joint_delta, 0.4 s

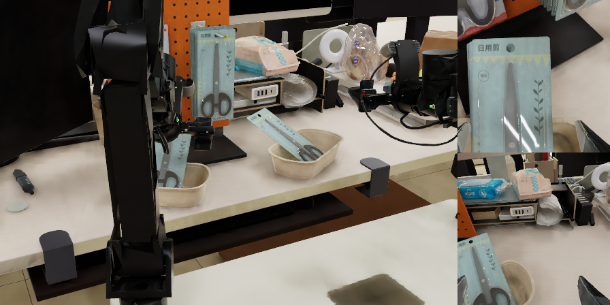R joints 19 21 8 6 18 7, 265 -269 170, 99 3 -13, 1 -100 -10, 88. L joints -25 84 44 1 3 4, 360 116 94, 65 -39 -65, -52 -85 -1, 89. Camera -582 487 517, 81 -42 -40, -46 -89 0

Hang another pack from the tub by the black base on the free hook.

R500500500500500500501 L527506515454532528501
